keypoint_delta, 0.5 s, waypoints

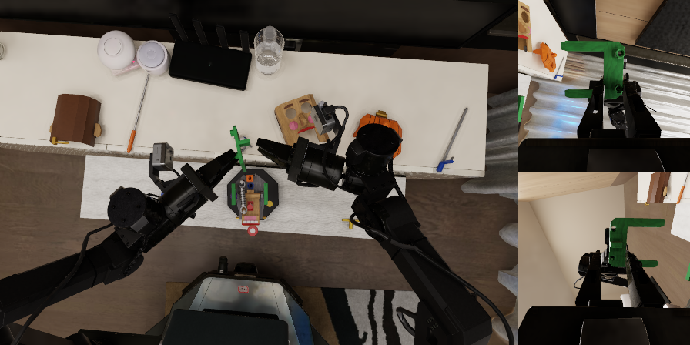R 6 539 68, -95 9 30, 4 99 -16, 27. L -45 548 54, 75 9 65, -5 -98 19, 24. Camera 870, -1 100 5, 100 1 0

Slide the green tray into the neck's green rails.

R477507509498495499499504498 L500500500501523496499477504
